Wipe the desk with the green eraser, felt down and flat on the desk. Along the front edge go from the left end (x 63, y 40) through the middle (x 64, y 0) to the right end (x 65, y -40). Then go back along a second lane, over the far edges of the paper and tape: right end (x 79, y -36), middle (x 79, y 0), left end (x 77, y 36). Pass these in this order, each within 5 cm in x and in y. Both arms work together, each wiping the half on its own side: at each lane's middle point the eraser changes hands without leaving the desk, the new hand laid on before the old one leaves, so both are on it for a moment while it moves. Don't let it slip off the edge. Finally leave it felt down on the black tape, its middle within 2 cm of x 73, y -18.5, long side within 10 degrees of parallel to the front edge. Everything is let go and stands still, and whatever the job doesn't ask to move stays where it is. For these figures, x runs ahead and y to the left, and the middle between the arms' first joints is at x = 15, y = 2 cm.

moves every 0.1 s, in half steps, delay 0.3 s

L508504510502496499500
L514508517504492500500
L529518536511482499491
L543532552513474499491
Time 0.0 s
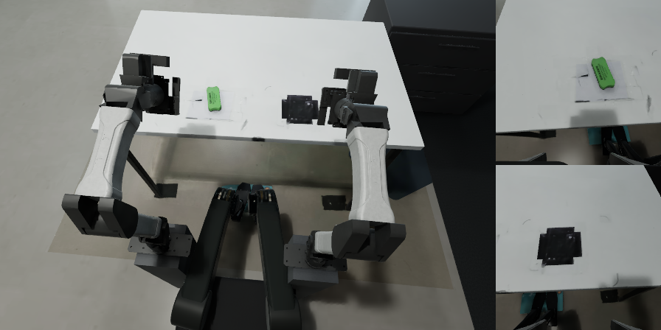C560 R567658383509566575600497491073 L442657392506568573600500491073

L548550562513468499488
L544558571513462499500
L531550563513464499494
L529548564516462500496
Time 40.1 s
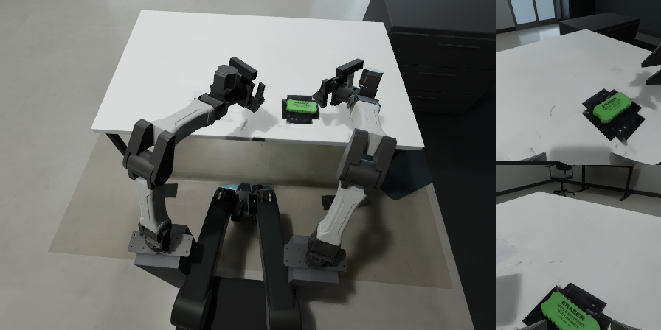C560 R569681436449533579584501554073 L511678427563534570575500433073

R502504499
R500504500
R499506498
R499506498
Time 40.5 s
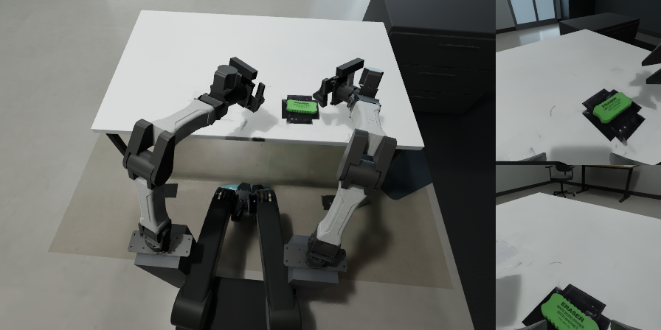C560 R569681436449533579584500554073 L511678427563534570575500433073

R501506497
R499506498
R499506498
R499506498
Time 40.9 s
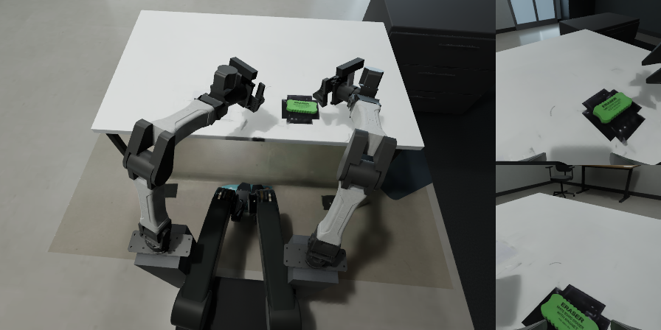C560 R569681436449533579584500554073 L511678427563534570575500433073

R502506499
R500506500
R499506498
R499506498
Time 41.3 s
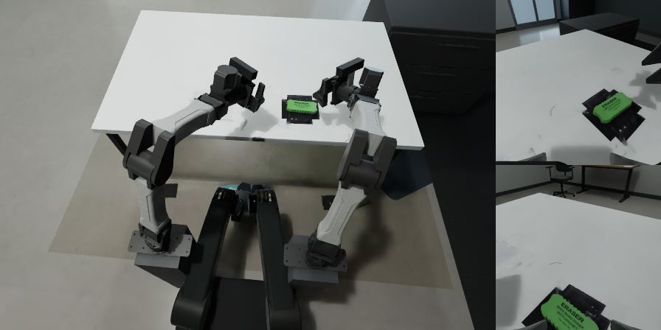C560 R569681436449533579584500554073 L511678427563534570575500433073

R500506500
R500506500
R500506500
R500504500
R500504500
done
